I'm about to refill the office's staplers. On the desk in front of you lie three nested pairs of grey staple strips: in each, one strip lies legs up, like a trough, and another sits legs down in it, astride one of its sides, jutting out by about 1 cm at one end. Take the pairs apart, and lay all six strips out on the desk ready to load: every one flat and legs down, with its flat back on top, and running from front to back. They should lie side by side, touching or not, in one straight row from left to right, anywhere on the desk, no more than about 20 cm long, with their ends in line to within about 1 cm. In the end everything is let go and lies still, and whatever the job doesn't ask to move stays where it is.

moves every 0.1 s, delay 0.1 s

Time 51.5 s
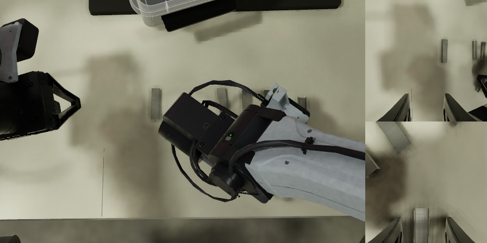C572 R526674296523594526579498439031 L462647307549581532585448501032

R500500500500500500487 L524485507500500476508
L528483509500500472508
L530482508498499470508
L531482505496500470500
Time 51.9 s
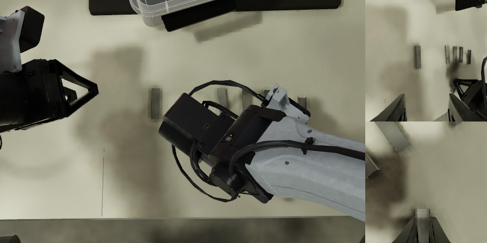C572 R526674296524593527579498439013 L469642311564568535573432497040

R497494501502500503505 L532485501493500469507
R494489503504500506500 L534486500492501469505
R492483505506500508500 L534488497490501468507
R489479507507500510500 L533489495487501469505
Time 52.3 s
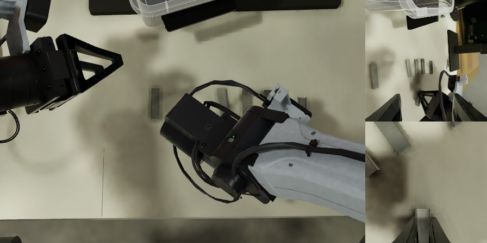C572 R526673296522593528579500439013 L479633317581544538551414491049

R492476508507498515500 L533492492484502469500
R494474509508495519500 L532495491483502469500
R494473510507492521500 L529504488479502470500
R493475509506488521500 L524515487474502471500
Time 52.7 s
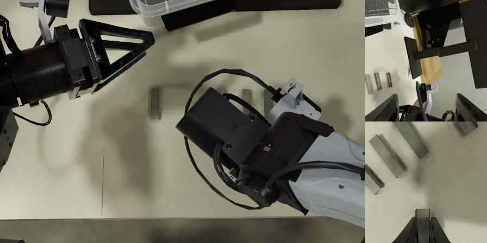C572 R524665299506593537578519440013 L490624318592512536521404479052

R491477510506486521500 L520521489472501481500
R490476509506485522500 L517524492472499490500
R488475510506484522500 L513515496482496496500
R487474509507484522500 L509510499491495498500
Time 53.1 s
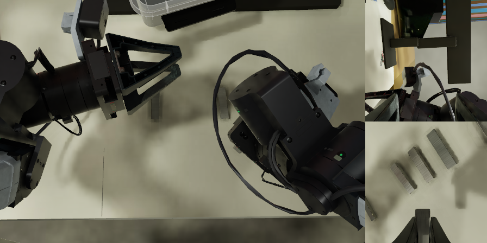C572 R523658304482588545574542447013 L499626313596500529501400497052

R485474509507483523500 L505511501495494500500
R484473508508483524500 L503511501496495500500
R483472508508482524500 L500511502497495501500
R483472507508482524500 L498511502497495501500
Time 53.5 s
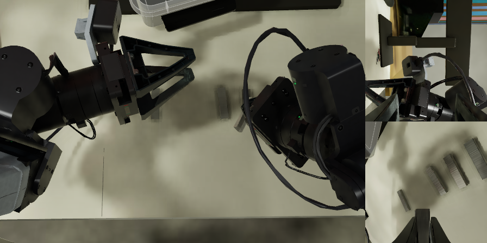C572 R522651309459576550565563458013 L502626313596500530500400500052

R482471507509482525500 L497510502497496501500
R481470506509482525500 L497510501497496501500
R481472504508482525500 L497510500497497501500
R481473504508482525500 L497510500497497501500
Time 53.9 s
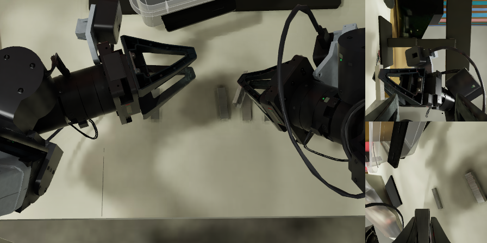C572 R519643316437557553551581472013 L502626313595500531500400500052

R482473503507482525500 L498508500498497501500
R482474502506483526500 L498506501
R482475501505484526500 L499503501
R482477499502484526500
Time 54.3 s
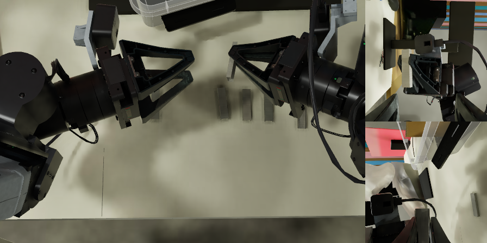C572 R515634321420531551531595491013 L502629313594502533501400503052

R481483495499484525500
R480489493497485524500
R486499491492488516500
R486507490487491508500
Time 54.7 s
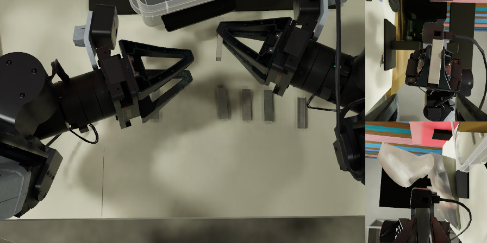C572 R510626324410502543506600507013 L501629313594502534501400503052

R485504489491494503500
R485498491498495502500
R490498494
R492498497
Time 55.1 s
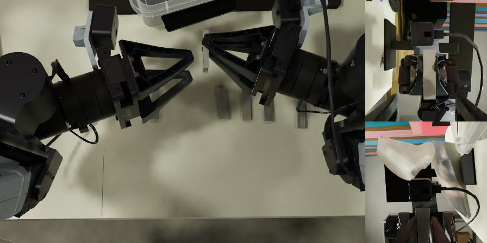C572 R506628321407502537501600498013 L501629313594502534501400503052

R492500498
R491500498
R491500498
R492500498
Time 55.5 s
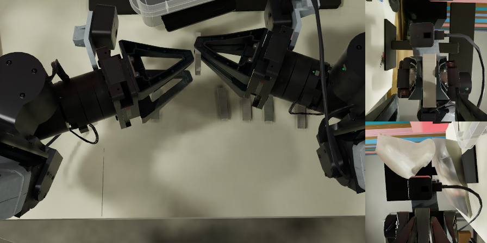C572 R503628320407501536500600497013 L501629313594502534501400503052

R494499499
R497499500
R498498500
R498498500
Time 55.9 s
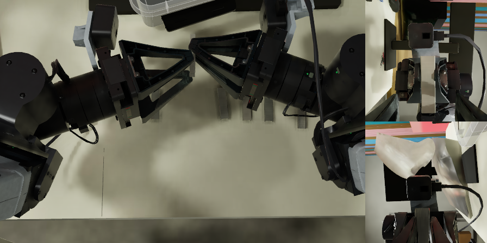C572 R502628320407502537500600497013 L501629313594502534501400503052

R498498500
R498498499
R498498499
R499498500
R499499500
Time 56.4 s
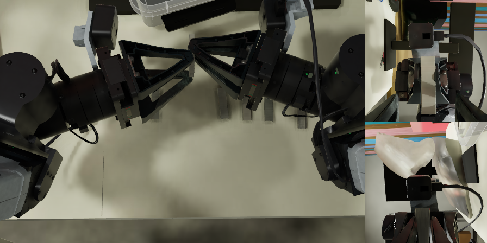C572 R502628320407501537500600497013 L501629313594502534501400503052

hold
hold
hold
hold
L500500500500500500460
